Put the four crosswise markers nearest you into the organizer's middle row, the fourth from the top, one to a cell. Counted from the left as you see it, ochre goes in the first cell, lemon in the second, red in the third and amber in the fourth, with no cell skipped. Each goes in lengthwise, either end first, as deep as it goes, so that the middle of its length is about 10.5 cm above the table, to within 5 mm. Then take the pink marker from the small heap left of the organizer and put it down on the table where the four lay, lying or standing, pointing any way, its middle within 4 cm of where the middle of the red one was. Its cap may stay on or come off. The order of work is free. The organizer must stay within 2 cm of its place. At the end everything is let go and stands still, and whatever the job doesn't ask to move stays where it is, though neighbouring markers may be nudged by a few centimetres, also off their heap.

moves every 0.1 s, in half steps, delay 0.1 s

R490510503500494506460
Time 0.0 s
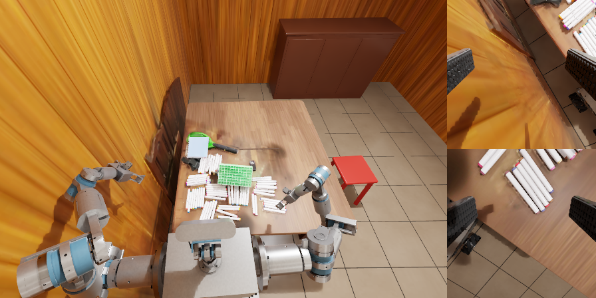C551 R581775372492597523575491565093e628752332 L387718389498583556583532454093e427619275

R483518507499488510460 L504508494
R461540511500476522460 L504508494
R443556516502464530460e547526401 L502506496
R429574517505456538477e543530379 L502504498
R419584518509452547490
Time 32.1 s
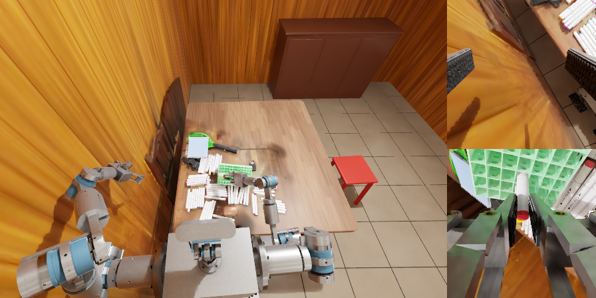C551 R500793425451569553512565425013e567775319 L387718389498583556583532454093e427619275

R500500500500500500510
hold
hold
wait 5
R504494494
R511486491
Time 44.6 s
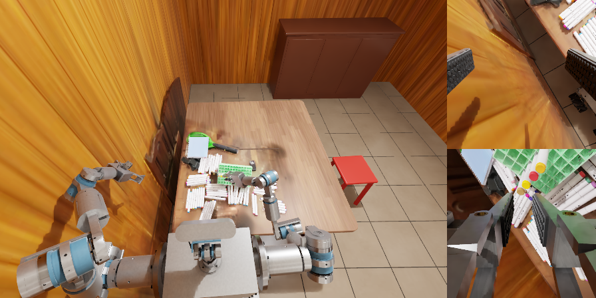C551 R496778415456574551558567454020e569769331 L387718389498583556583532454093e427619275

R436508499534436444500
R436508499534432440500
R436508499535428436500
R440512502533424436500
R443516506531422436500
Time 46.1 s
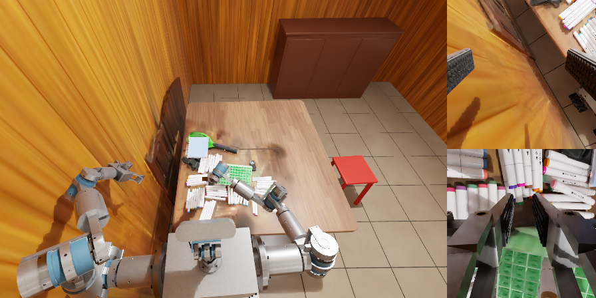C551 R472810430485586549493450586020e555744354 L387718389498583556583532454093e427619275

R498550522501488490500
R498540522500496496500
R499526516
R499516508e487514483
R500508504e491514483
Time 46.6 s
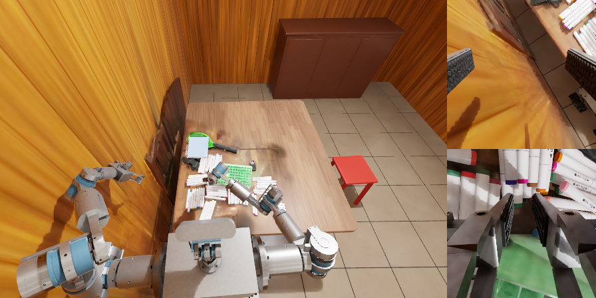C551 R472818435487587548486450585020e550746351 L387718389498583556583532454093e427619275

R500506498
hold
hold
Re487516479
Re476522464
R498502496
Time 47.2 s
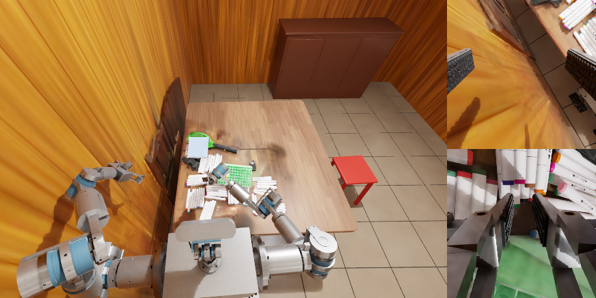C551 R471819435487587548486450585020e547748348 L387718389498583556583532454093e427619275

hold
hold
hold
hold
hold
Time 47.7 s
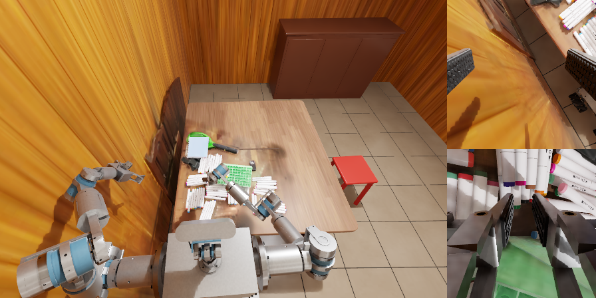C551 R471819435486587548486450586020e546749346 L387718389498583556583532454093e427619275

hold
hold
hold
R500508504
R500514506
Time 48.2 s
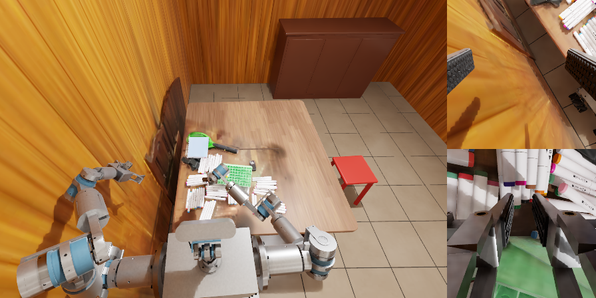C551 R471820435487587548486450586020e546749346 L387718389498583556583532454093e427619275

R501520508
R501522508
R497512508
R491504507
R494500506
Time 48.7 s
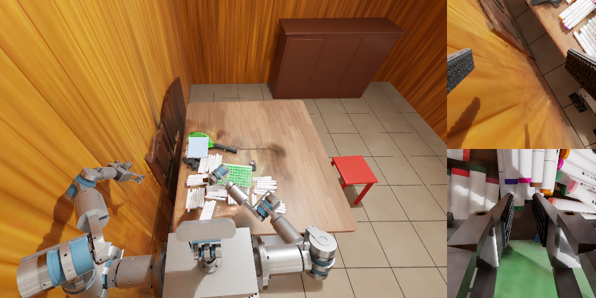C551 R471824437487587548486450586020e544749345 L387718389498583556583532454093e427619275

hold
hold
hold
R490498497
R480498497
R478498498
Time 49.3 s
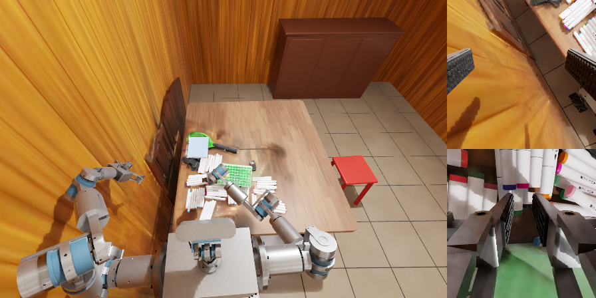C551 R469824437487587548486451586020e542747345 L387718389498583556583532454093e427619275

R478502498
R484504501
R490504501
R496504502500500500488
R500502500500500500488
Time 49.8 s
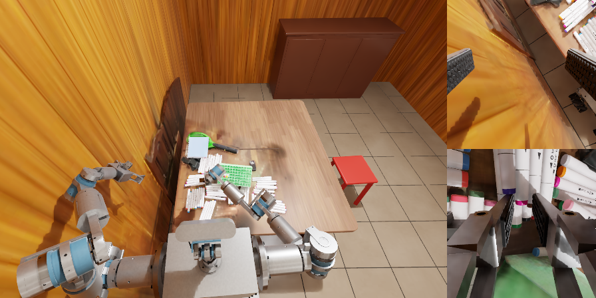C551 R466825437487587548486450586016e539745345 L387718389498583556583532454093e427619275

R500500500500500500492
R500498500
R510498499
R522500500
R530500502500500500505e525528492
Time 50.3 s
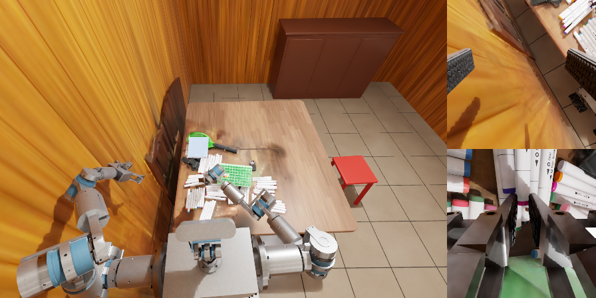C551 R466824437486587548486450585012e540746345 L387718389498583556583532454093e427619275

R532500504e525526492
R532502504
R532502504
R524504504
R516504503
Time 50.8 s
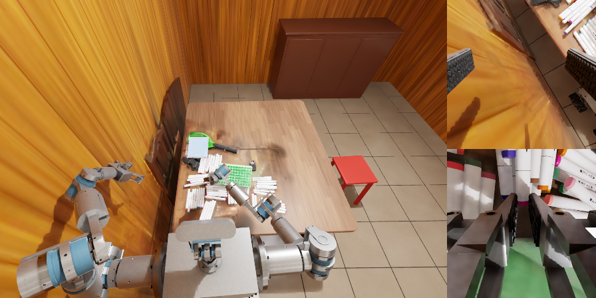C551 R474824438486586548485450585012e545750344 L387718389498583556583532454093e427619275

R508502501500500500514
R502502500500500500509
R500500500500500500506
hold
hold
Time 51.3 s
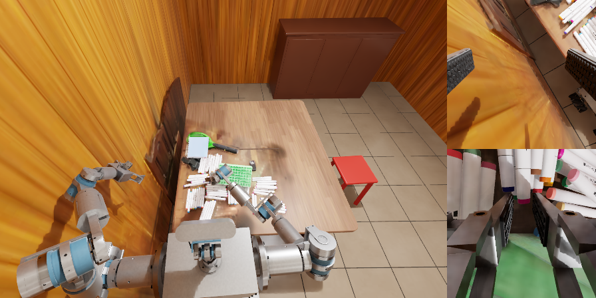C551 R475824439486586548485450585021e546751344 L387718389498583556583532454093e427619275

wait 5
R496500504
R491498507
R490500505
R486502503
R492502501500500500479
R496500500500500502479
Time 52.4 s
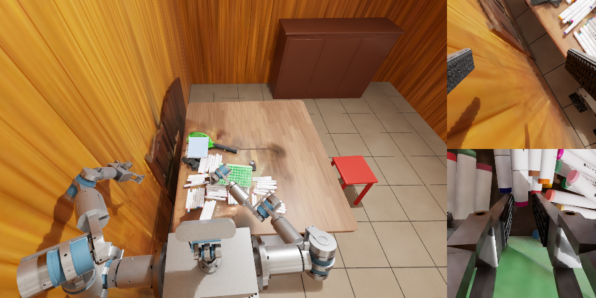C551 R474825440487587548485450586013e545749345 L387718389498583556583532454093e427619275

R500500500500500502488
R502500502500500500488
R500500500500500500488
hold
hold
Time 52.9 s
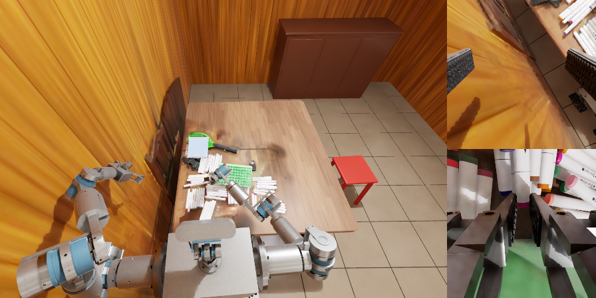C551 R473825439486587548485450585013e545749345 L387718389498583556583532454093e427619275

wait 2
R500490498
R500480494
R503462490
R503448484
R502448468
R501454452
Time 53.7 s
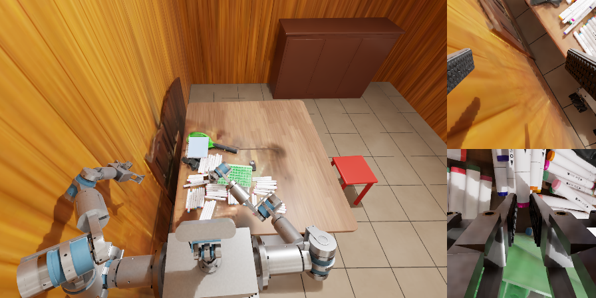C551 R472814435485586548486450585013e547751344 L387718389498583556583532454093e427619275

R502474438
R501490430
R516502413494504502490
R531506400488508501490
R554510396482514503490
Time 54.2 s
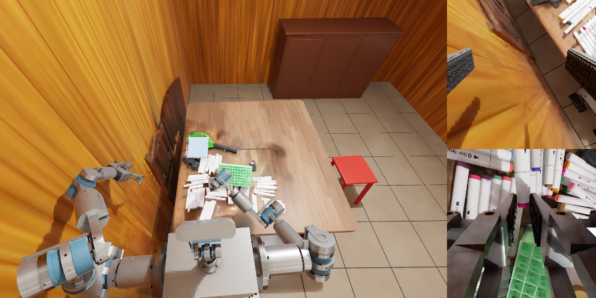C551 R476811414486588545488454588013e552759338 L387718389498583556583532454093e427619275

R567510397478518504490
R583510406474520504490
R590510412472522504490e547524489
R596508417472526502490e547518491
R598504419470526500490
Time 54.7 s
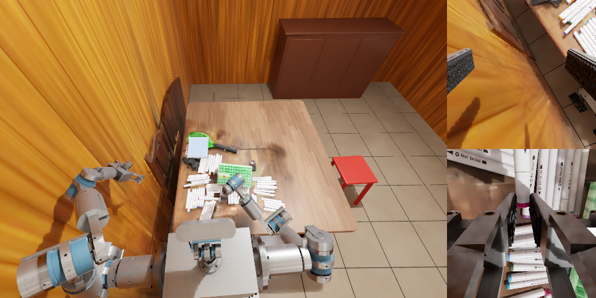C551 R498813390490596525508475597013e561767332 L387718389498583556583532454093e427619275

R590504424472524500490
R585504428474522500490
R571512437478520498490
R560520448482516497490
R541528465488510499490
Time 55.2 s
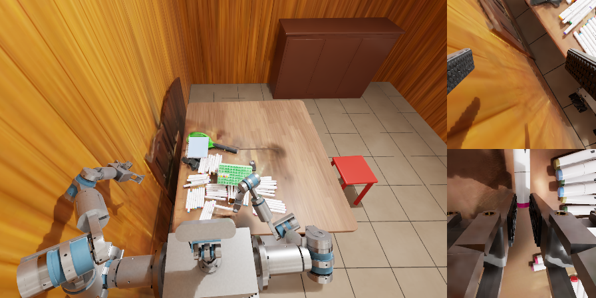C551 R518815373494600505527497596013e568772327 L387718389498583556583532454093e427619275

R526534478492508499490
R511538489496504500490
R504540496
R502536498
R500532500
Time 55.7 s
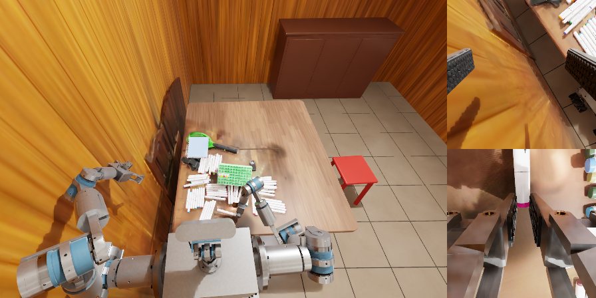C551 R521824369494600502530500595013e572775322 L387718389498583556583532454093e427619275

R500522500
R500514500
R500508500500500500514
R500502500500500500513
R502500500500500500511
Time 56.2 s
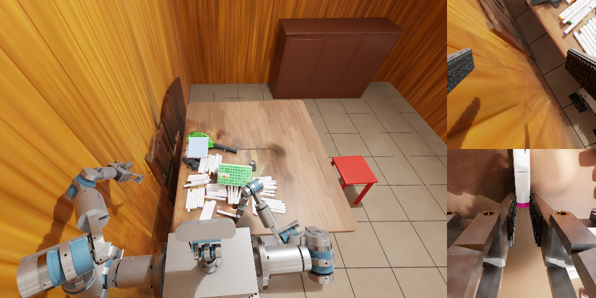C551 R521828370494600501530501595023e573776320 L387718389498583556583532454093e427619275

hold
hold
hold
hold
hold
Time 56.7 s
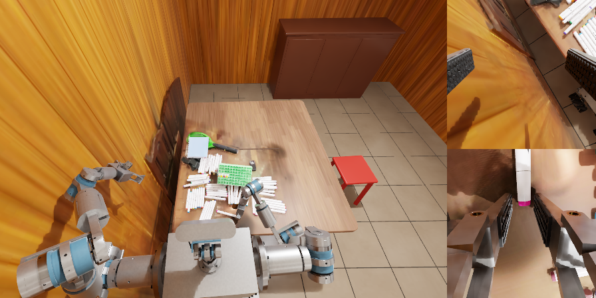C551 R521828370494600501530501595024e573775321 L387718389498583556583532454093e427619275

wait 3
R500486500
R500470500
R512442499
R524418498
R542418497
R554426496
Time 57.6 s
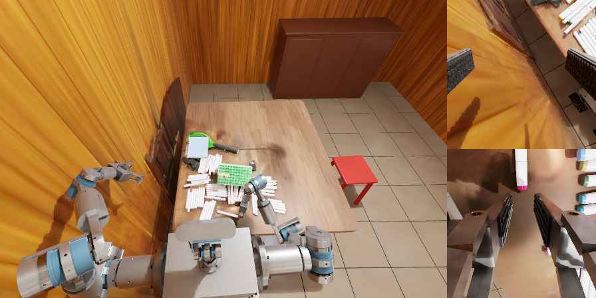C551 R526813369494600501530500595024e573773326 L387718389498583556583532454093e427619275

R546452495
R534474496
R518490497
R506498500
hold
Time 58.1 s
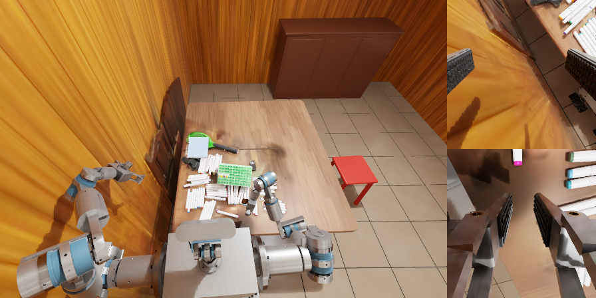C551 R534806368494600502530500595024e576771329 L387718389498583556583532454093e427619275

hold
hold
hold
hold
hold
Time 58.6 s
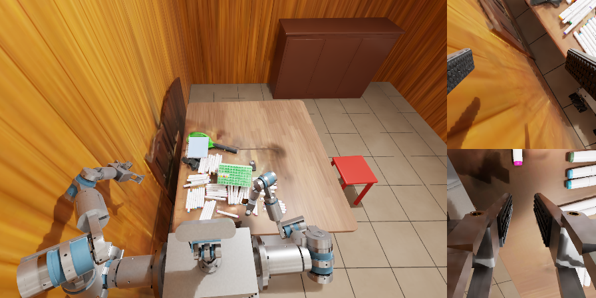C551 R534806368494600502530500595024e576771329 L387718389498583556583532454093e427619275

hold
hold
hold
hold
hold
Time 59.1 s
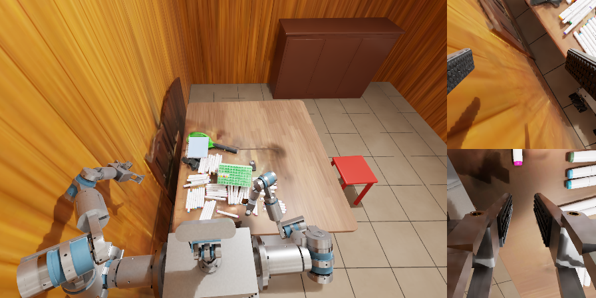C551 R534806368494600502530500595024e576771329 L387718389498583556583532454093e427619275

hold
hold
hold
hold
hold
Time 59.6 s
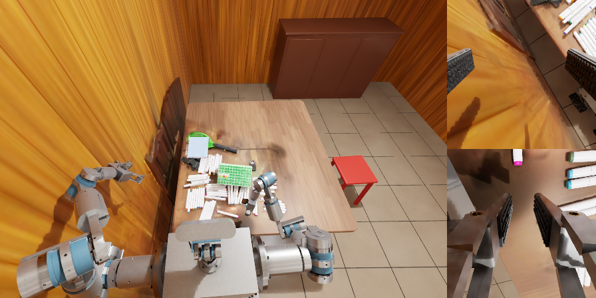C551 R534806368494600502530500595024e576771329 L387718389498583556583532454093e427619275

done
